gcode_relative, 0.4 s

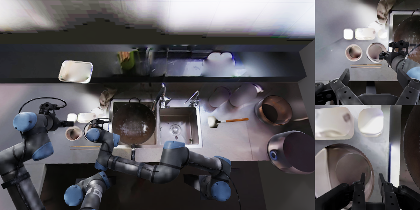R 404 362 72, 21 13 -97, 0 -99 -13, 27. L 389 465 431, 18 -1 -98, 0 -100 1, 88. Camera 169 -23 1413, 32 -4 -95, -2 -100 3

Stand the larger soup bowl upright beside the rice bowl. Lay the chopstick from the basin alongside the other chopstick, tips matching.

T1 G91 G1 X-8.2 Y-9.1 Z26.6 A0.0 B0.0 C0.0 S26.2
